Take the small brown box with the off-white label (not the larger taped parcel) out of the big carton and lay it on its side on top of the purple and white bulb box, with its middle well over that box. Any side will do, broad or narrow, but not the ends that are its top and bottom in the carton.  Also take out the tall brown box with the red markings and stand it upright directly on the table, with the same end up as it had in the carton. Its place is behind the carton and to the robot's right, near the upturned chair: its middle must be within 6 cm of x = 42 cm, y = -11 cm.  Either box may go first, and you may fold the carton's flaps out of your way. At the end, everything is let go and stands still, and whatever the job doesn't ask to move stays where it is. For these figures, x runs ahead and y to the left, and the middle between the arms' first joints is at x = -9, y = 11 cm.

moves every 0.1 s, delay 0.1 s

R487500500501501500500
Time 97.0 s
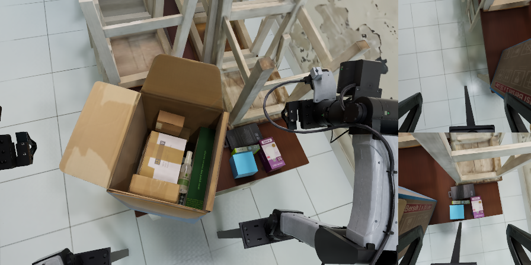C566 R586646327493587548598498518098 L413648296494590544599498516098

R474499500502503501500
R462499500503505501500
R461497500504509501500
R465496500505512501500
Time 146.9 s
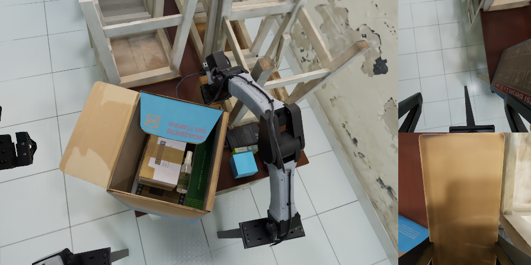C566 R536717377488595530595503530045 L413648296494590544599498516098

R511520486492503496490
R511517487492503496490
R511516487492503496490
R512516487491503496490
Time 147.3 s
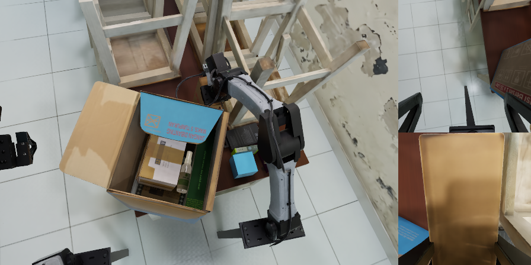C566 R536718377488595530595503530045 L413648296494590544599498516098

R512516486491503496490
R511514486492502496490
R510509487493502496490
R507504488494501497490
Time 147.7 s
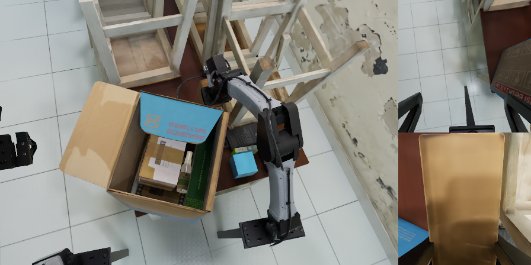C566 R538721376490596527596502528045 L413648296494590544599498516098

R505503491496500498490
R503502494497500499490
R501501497
hold
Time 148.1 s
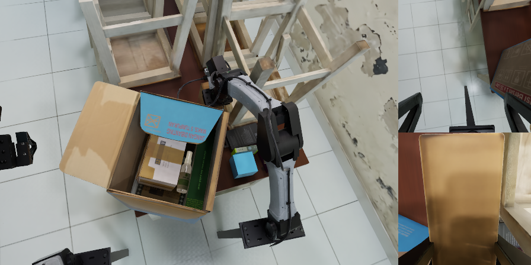C566 R539722374492597523596502527045 L413648296494590544599498516098

hold
hold
R500500499500499500524
R500499499500500500524
R500499499500500500516
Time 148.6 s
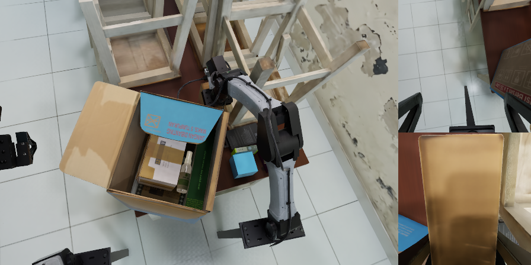C566 R539722374492597523596502527068 L413648296494590544599498516098

hold
R500487499
R500475499
R498454500
R497433501503500501500
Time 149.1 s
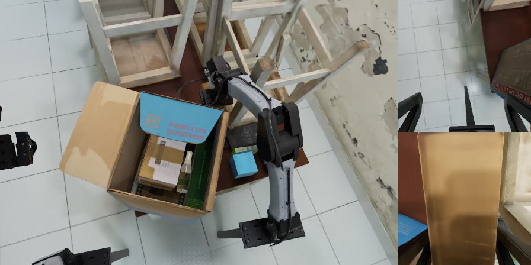C566 R539719373492597522596502527068 L413648296494590544599498516098

R496418497507500502500
R497412489509500502500
R498408483512500502500
R499408483515500503500
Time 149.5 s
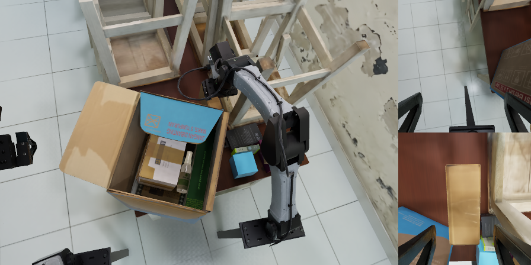C566 R540698373491595529597502526068 L413648296494590544599498516098

R498413480517500503500
R498418479517500504500
R499446484512500502500
R499472489506500501500
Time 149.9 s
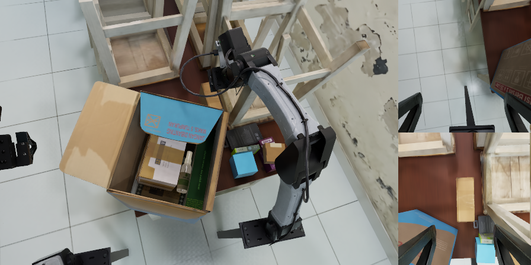C566 R539672368487588545596501526068 L413648296494590544599498516098

R499494493
R498502495
R498500496
R497498496
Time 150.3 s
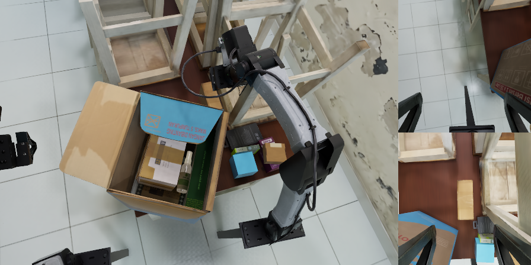C566 R540672367487588545597501526068 L413648296494590544599498516098

R497498497
R497497497
R499495499
R500495499
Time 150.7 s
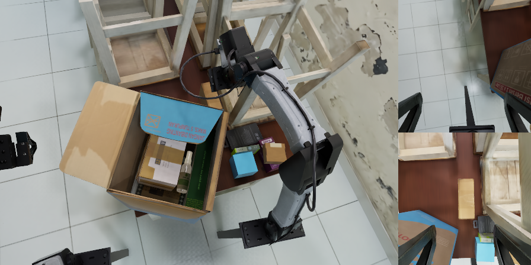C566 R539672367488589545596500526068 L413648296494590544599498516098

R501495500
R501495500
R500496500
R500496500
R500498500
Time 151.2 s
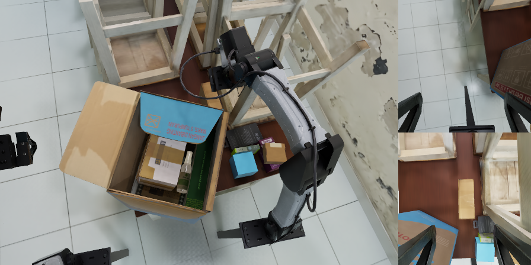C566 R539671367487588545596500526068 L413648296494590544599498516098

hold
hold
hold
hold
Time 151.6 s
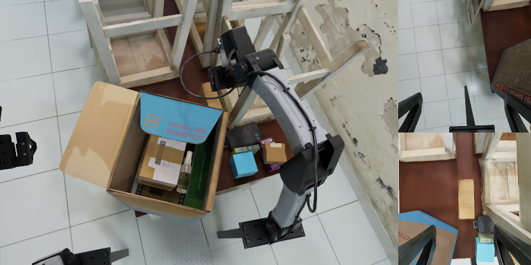C566 R539671367487588545596500526068 L413648296494590544599498516098

hold
hold
hold
hold
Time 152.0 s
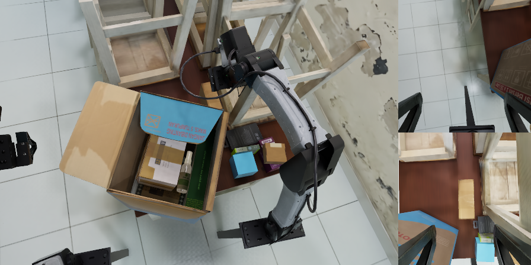C566 R539671367487588545596500526068 L413648296494590544599498516098

hold
hold
hold
hold
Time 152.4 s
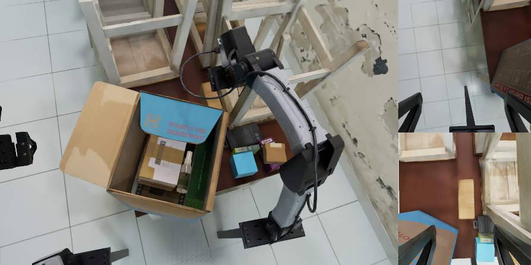C566 R539671367487588545596500526068 L413648296494590544599498516098

done
